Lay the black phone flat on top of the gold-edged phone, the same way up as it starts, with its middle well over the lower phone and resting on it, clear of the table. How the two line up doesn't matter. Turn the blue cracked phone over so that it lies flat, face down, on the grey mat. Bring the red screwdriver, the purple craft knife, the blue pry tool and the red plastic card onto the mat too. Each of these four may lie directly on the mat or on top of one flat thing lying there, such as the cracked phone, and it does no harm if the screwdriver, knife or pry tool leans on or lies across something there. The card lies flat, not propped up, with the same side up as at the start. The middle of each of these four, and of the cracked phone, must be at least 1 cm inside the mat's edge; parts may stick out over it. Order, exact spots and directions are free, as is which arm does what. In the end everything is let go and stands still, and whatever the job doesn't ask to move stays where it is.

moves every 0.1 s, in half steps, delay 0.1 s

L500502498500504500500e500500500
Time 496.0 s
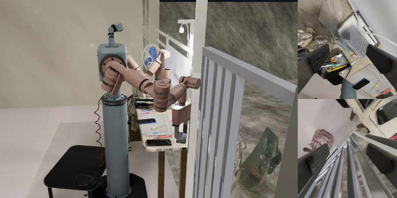C520 R548685594501600501564499577082e515611532 L532684808503600503578500438081e492653778

L502508484496518501500e496504501
R501502496 L508512473494534499500e494508503
L509516463492550499500e491512505
L509520451488564498500e489514509
L506522442486574498500e486516510
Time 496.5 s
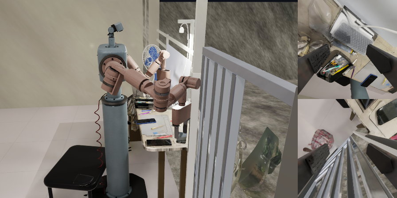C520 R548685594501600501564499577082e515611532 L535686803505600498557496418081e491655779

L499524433486582498500e484518512
L492524426484588496500e480520511
L485526421482594496500e480522511
L475524418481596493500e478520511
L467522419481592493500e478520511
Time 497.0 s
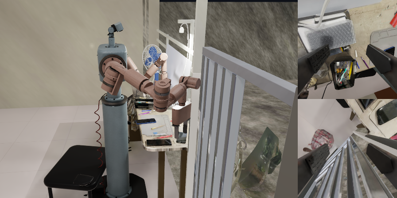C520 R548685594501600501564499577082e515611532 L535691784502598482479483404081e487659782

L458520422478588495500e480520511
L454516427478584495500e480516511
L451514435478576495500e481516509
L451510445480566495500e483514508
L456508455482554496500e485512506
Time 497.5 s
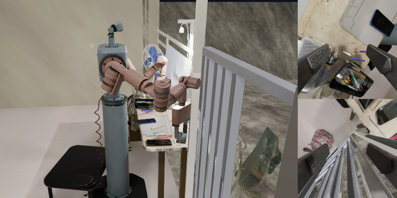C520 R548685594501600501564499577082e515611532 L525695766489594467418473450081e482663785

L464506467486540498500e489508505
L476504481492522501500e494506503
L489502492496508501500e498502500
L494500497
L496500497
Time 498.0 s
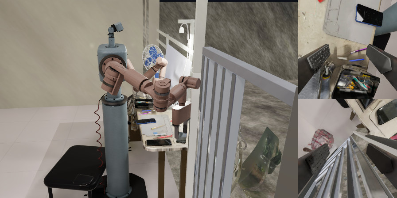C520 R548685594501600501564499577082e515611532 L519696760483591463408472473081e481665786

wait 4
L499500494500504500500e500500498
L502500482498516498500e506496497
L505500466495530493500e511492495
L507500448491542491500e517488494
L505500436489554490500e523484491
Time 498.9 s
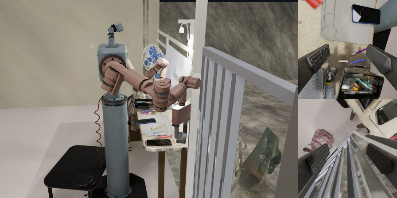C520 R548685594501600501564499577082e515611532 L519696756480591464404474489081e482664785

L500502427489562490500e528480488
L495506421489566490500e530476486
L489508420487570492500e530474486
L480512423487572492500e530472484
L474514426487572494500e531472482
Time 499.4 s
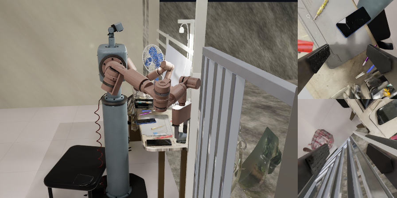C520 R548685594501600501564499577082e515611532 L518698736467589470414485549081e489658782

L471518435486568496500e529472482
L469522445488564498500e527472482
L468524455490558499500e525474483
L470522466490550499500e520476485
L473522474492542501500e518478486
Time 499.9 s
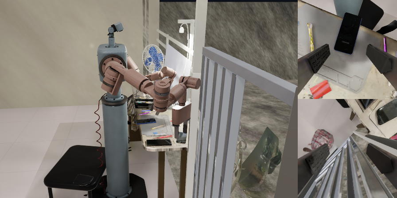C520 R548685594501600501564499577082e515611532 L510704722455588482457496590081e495652778

L478520483494534501500e514482488
L485514490496524501500e512486489
L491508495498514502500e507492493
L496502497e503496496
hold
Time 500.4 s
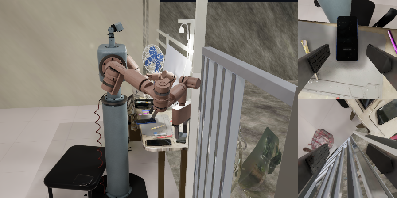C520 R548685594501600501564499577082e515611532 L506707718451587489479500598081e498648776

hold
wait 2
L494510497500498500500
L489520494500496498500
L485526494
L486524496502498500500
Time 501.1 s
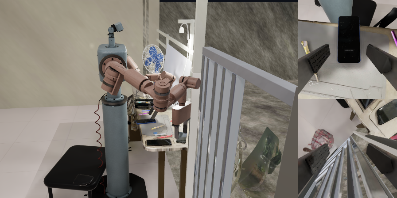C520 R548685594501600501564499577082e515611532 L505709717452587489478501598081e497650776

L486524498
L486524498
L484526496
L486524498
L490518499
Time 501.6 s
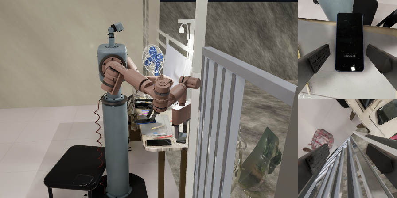C520 R548685594501600501564499577082e515611532 L501715716452587489477500597081e494653776

L492512499
L496508499
L498506502e489510494
L500504502500500500473e491510495
L498502500500500500473
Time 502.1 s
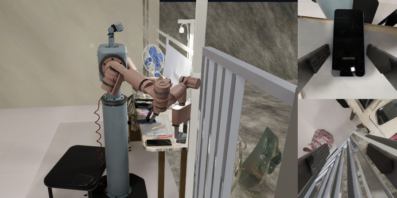C520 R548685594501600501564499577082e515611532 L500718716452587489477500597076e493655776

L498500500500500500485
L500500500500500500485
L500500500500500500485
L498482500
L498464500
L525448506
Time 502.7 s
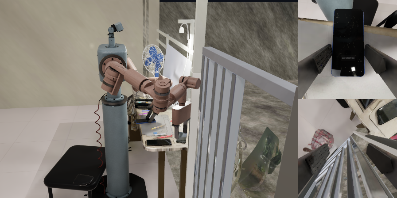C520 R548685594501600501564499577082e515611532 L499716716452587489477499597071e493655775

L553438511
L539460507
L514486502
hold
hold
